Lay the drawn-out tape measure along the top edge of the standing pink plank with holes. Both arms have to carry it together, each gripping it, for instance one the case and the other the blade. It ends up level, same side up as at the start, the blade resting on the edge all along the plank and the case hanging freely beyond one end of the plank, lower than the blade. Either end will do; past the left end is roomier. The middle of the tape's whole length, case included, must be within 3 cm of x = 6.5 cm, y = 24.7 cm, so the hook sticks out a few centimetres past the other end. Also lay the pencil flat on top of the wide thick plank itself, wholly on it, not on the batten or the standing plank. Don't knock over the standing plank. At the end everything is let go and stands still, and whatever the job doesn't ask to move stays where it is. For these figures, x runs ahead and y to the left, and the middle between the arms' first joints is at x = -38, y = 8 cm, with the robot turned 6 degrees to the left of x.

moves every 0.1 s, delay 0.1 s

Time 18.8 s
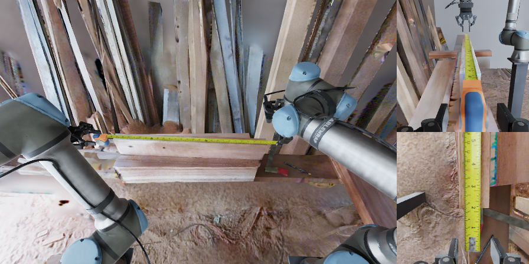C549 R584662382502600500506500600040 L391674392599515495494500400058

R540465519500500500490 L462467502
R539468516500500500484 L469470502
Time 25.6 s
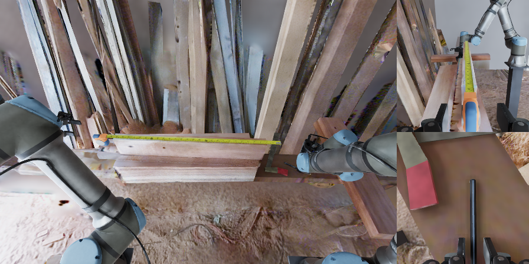C549 R634735391480597514553499585024 L376660393599515495494500400058

R500497501
R500498502501500500476
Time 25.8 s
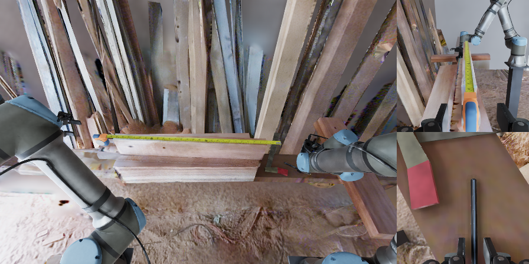C549 R634734391480597514553499585024 L376660393599515495494500400058

R500500502501500500476
R500500501501500500476
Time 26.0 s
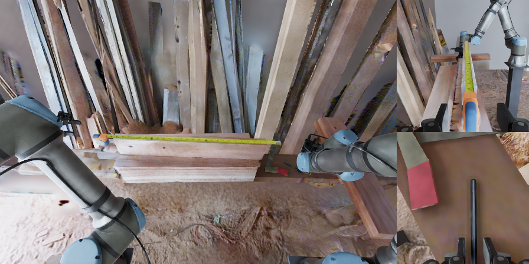C549 R634734391480597514553498585016 L376660393599515495494500400058

R500501499500500500492
R500500499499500500493
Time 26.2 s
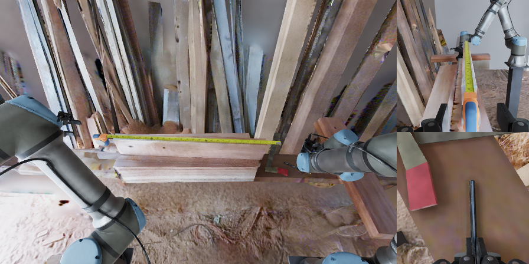C549 R634734391480597515553498585007 L376660393599515495494500400058

R500500499499500500493
R500501499499500500493
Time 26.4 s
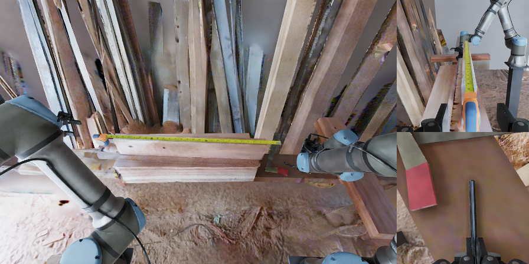C549 R634734391480597515553498585007 L376660393599515495494500400058

hold
hold
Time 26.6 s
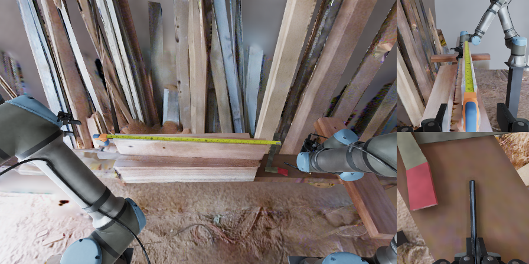C549 R634734391480597514553498585007 L376660393599515495494500400058

R500492499
R500484499
R500464500
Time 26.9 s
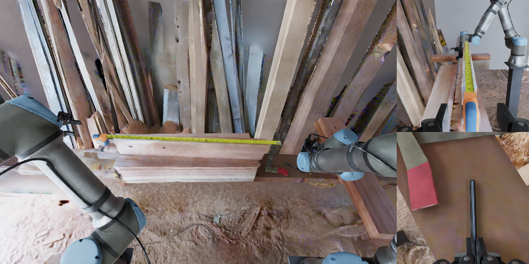C549 R634733391480597514553499585007 L376660393599515495494500400058

R500451502
R497441504500493501493
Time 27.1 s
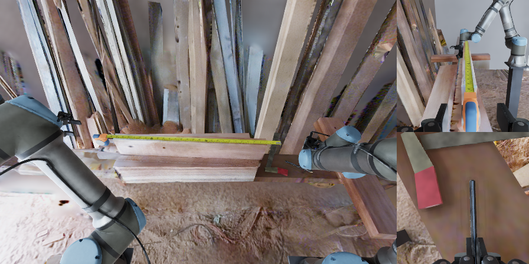C549 R634727391480597514553499585007 L376660393599515495494500400058

R495441506499486501493
R484446516498481502493
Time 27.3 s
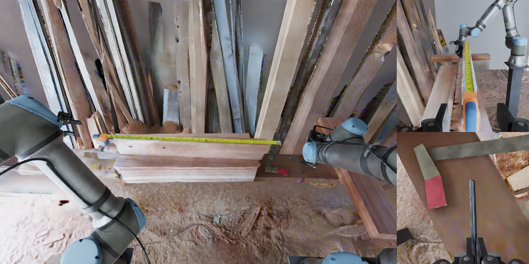C549 R633713391478597511546500589007 L376660393599515495494500400058

R476451524498481502493
R473465525498484502493
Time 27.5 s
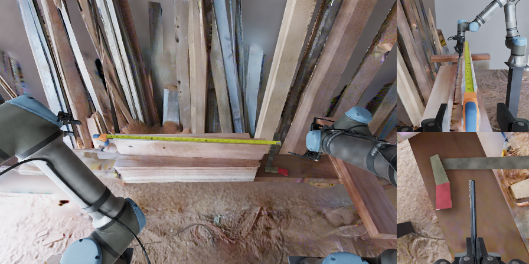C549 R631706394477597508538501593007 L376660393599515495494500400058

R479474519499487501493
R482482516499489501493
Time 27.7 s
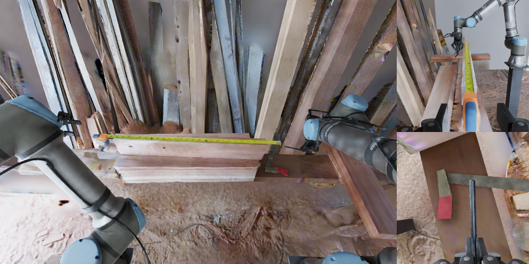C549 R626699399475597504527503596007 L376660393599515495494500400058

R482482516499489501493
R482482517498487501493
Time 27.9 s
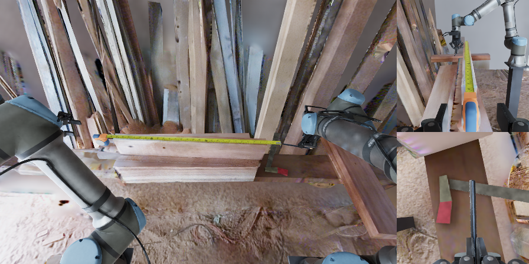C549 R623697401474597502521504598007 L376660393599515495494500400058

R482481517498484501493
R488487511498489501493
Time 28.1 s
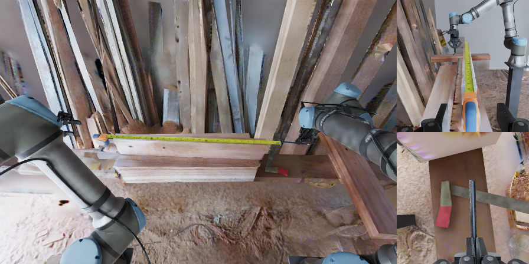C549 R620693404474596499513505599007 L376660393599515495494500400058

R494494505499495501493
hold
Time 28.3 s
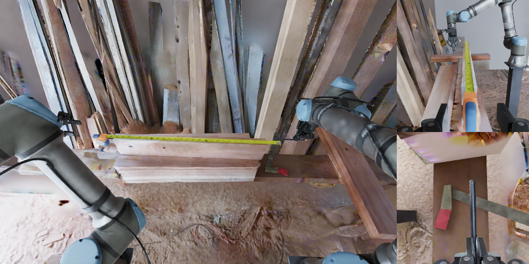C549 R618691406473596496506506600007 L376660393599515495494500400058

hold
hold
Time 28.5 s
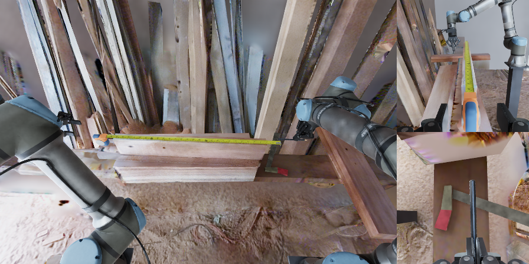C549 R618691406473596495506506600007 L376660393599515495494500400058

hold
R486502506
R449508521
R398516535500498500493
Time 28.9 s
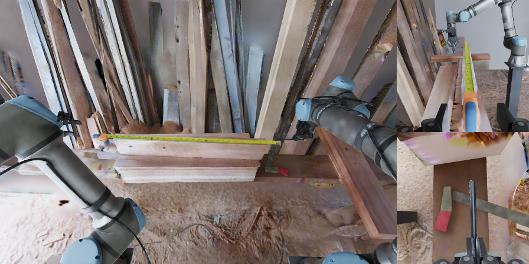C549 R615692407473596495506506600007 L376660393599515495494500400058

R356522536
R398515520
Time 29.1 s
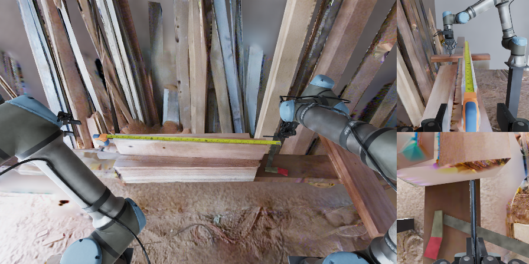C549 R594695414473596495505506600007 L376660393599515495494500400058

R396516509500499500493
R399515502500498500493
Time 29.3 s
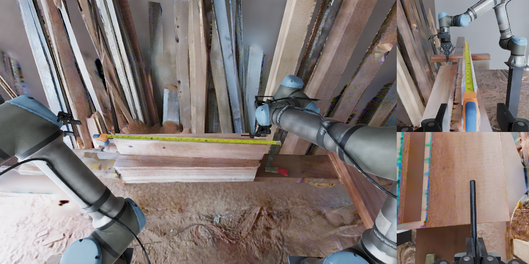C549 R574698417473596495504507600007 L376660393599515495494500400058

R395516499
R453507497
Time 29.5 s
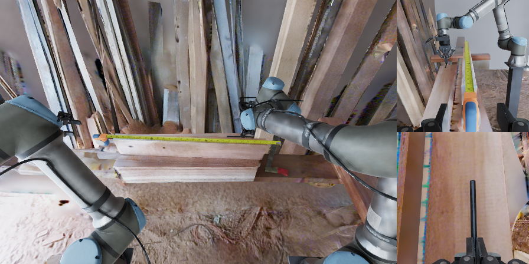C549 R549702417473596494502507600007 L376660393599515495494500400058

R488502499
hold
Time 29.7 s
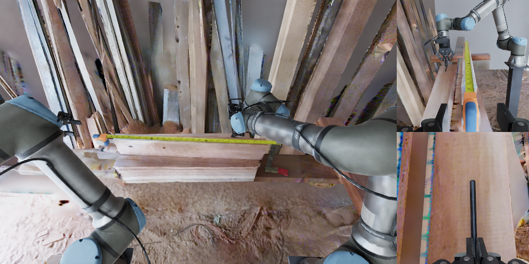C549 R546702417473596494502507600007 L376660393599515495494500400058

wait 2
R500502500
R500503500
R500504500
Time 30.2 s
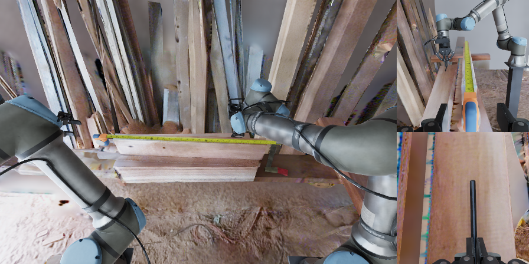C549 R546702417473596494502506600007 L376660393599515495494500400058

R500505499
R500505499
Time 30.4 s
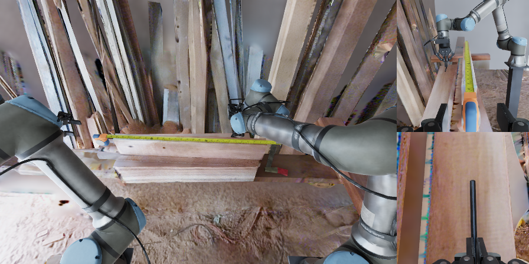C549 R546703417473596495502506600007 L376660393599515495494500400058

R500504499
R500503499
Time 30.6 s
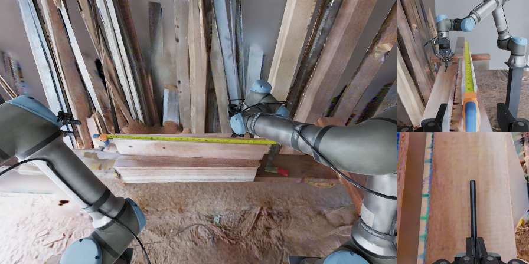C549 R546704417473596495502506600007 L376660393599515495494500400058

R500504499
R500504499
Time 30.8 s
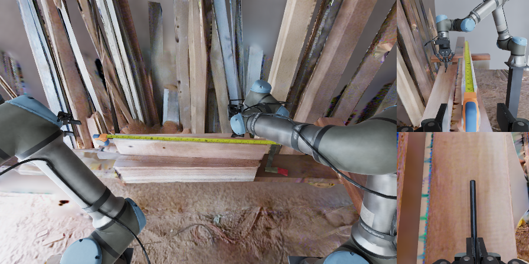C549 R546704417473596495502506600007 L376660393599515495494500400058

R500504499
R500504499
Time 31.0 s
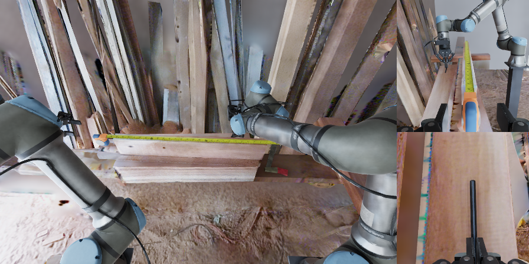C549 R546705417473596495502506600007 L376660393599515495494500400058

R500504499
R500504499
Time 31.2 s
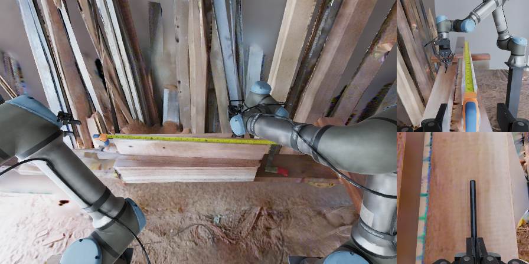C549 R546705417473596495502506600007 L376660393599515495494500400058

R500504499
R500503499
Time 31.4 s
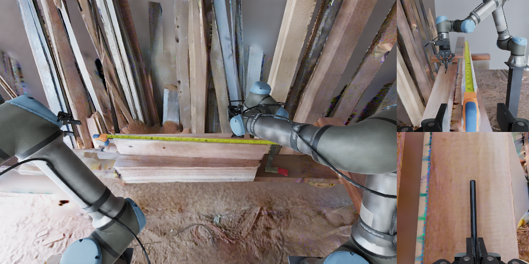C549 R546706417473596495502506600007 L376660393599515495494500400058

R500502499
hold
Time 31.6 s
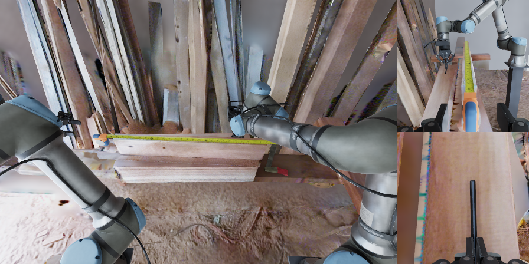C549 R546706417473596494502506600007 L376660393599515495494500400058

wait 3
R500500500500500501517
R500500500500500501517
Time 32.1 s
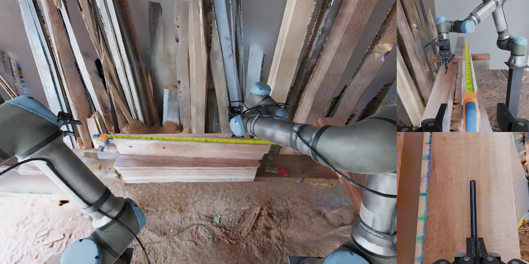C549 R546706417473596494502506600007 L376660393599515495494500400058

R500500500500500500517
R501500500500500500508
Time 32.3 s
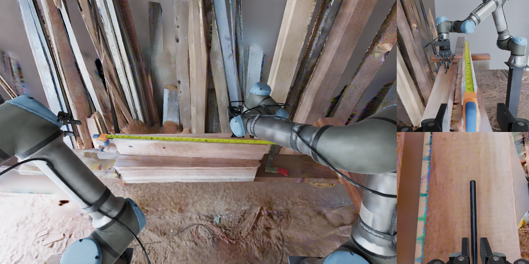C549 R546706417473596494502506600020 L376660393599515495494500400058

hold
hold
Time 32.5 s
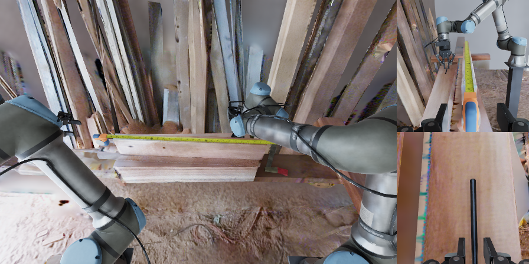C549 R546706417473596494502506600024 L376660393599515495494500400058

hold
hold
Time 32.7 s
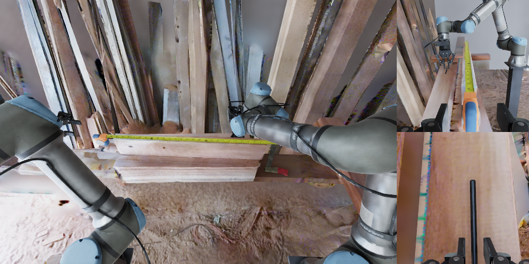C549 R546706417473596494502506600024 L376660393599515495494500400058

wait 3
R500492500
R500484501
R503467504500500500510
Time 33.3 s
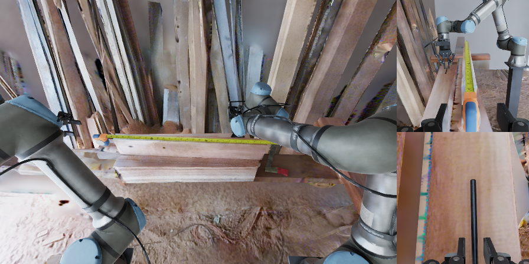C549 R546705417473596494502507600024 L376660393599515495494500400058

R506456507500500500510
R513446509500500500532
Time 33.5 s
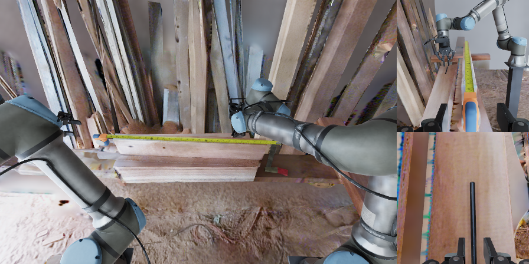C549 R547699417473596494502507600028 L376660393599515494494500400058

R518445509500500500523
R519454508500500500522
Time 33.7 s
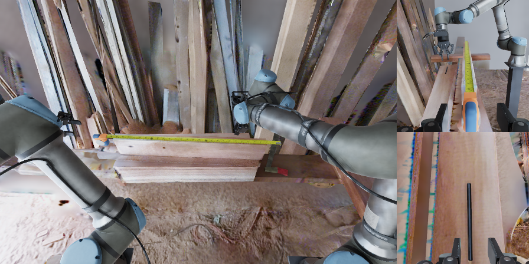C549 R550690419473596494502507600040 L376660393599515494494500400058

R516464506501500500510
R509481503
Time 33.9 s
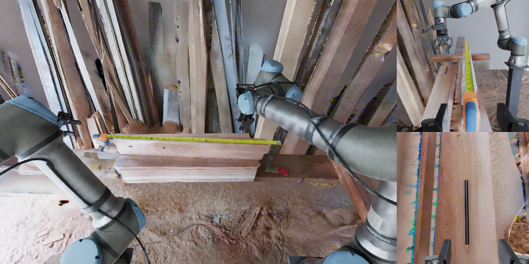C549 R554681420473596494502507600056 L376660393599515494494500400058

R504491502
hold
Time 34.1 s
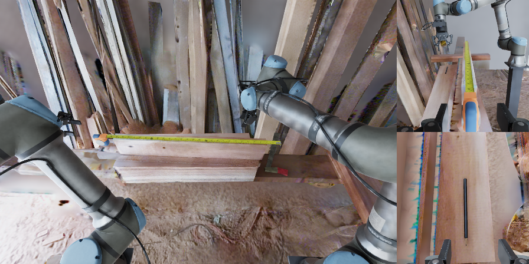C549 R555679421473596494502507600056 L376660393599515494494500400058

hold
hold
